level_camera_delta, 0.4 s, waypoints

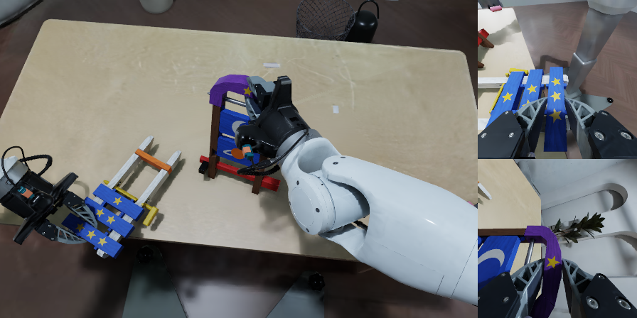R 24 495 359, -42 25 87, 12 -94 33, 23. L -297 677 149, 60 71 -37, -49 -4 -87, 27. Camera 745, 0 91 41, 100 0 0

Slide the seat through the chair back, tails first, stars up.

R500500500500500500477 L607424397484488507473
